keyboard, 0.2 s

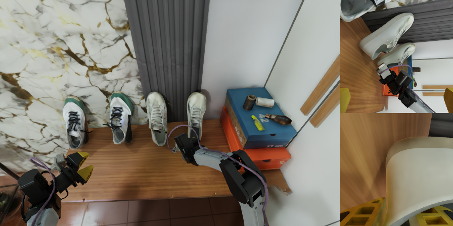R 129 811 544, 31 58 75, 2 -79 61, 21. L -340 635 342, 58 11 81, 15 -99 3, 94. Camera 872, -1 72 69, 100 2 0

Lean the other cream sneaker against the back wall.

R> d2 f9 s1 k2 l1 x21
